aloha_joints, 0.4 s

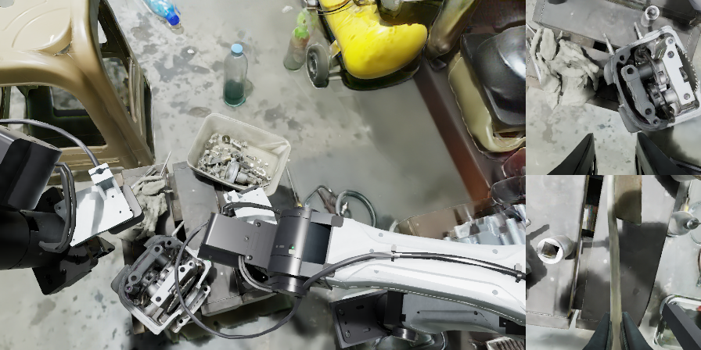R joints 64 84 61 -60 11 49, 147 -83 98, 22 2 -98, 24 -97 3, 7. L joints -36 72 75 -75 12 33, 186 135 212, 12 -34 -93, -94 -34 1, 27. Camera 57 -2 716, 33 -18 -93, -21 -97 11
[-0.620, 1.262, 1.308, -1.313, 0.210, 0.568, 0.27, 1.112, 1.470, 1.057, -1.042, 0.183, 0.861, 0.07]

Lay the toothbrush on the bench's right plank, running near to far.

[-0.620, 1.262, 1.308, -1.313, 0.210, 0.568, 0.26, 1.189, 1.532, 0.848, -0.760, 0.232, 1.181, 0.00]
